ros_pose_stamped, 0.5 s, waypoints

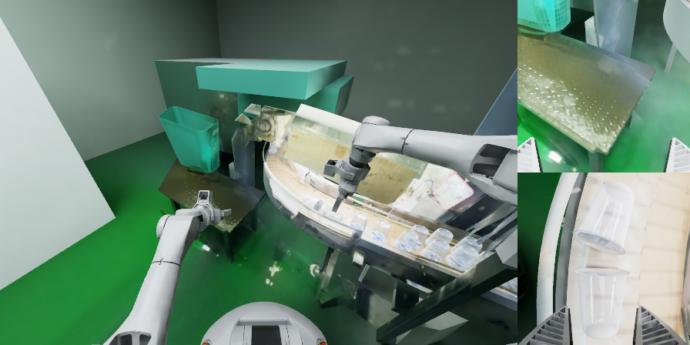R 489 -315 91, 22 -2 -98, 80 -56 19, 60. L 525 215 16, 78 -2 -62, -3 -100 0, 119. Base. Camera -115 23 640, 84 0 -54, -1 -100 0
right_pose: {position: {x: 0.4886, y: -0.3149, z: 0.0909}, orientation: {x: 0.880, y: 0.463, z: 0.093, w: 0.060}}
right_gripper: {position: 0.0596}
left_pose: {position: {x: 0.5253, y: 0.2155, z: 0.0159}, orientation: {x: 0.901, y: -0.012, z: 0.434, w: 0.007}}
left_gripper: {position: 0.1188}
base: {forward: 0.0000, left: 0.0000, turn_left: 0.000}

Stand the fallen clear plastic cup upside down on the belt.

right_pose: {position: {x: 0.5011, y: -0.3170, z: 0.0726}, orientation: {x: 0.880, y: 0.463, z: 0.093, w: 0.060}}
right_gripper: {position: 0.0593}
left_pose: {position: {x: 0.5250, y: 0.2155, z: 0.0160}, orientation: {x: 0.901, y: -0.012, z: 0.434, w: 0.007}}
base: {forward: -0.0007, left: -0.0001, turn_left: 0.000}
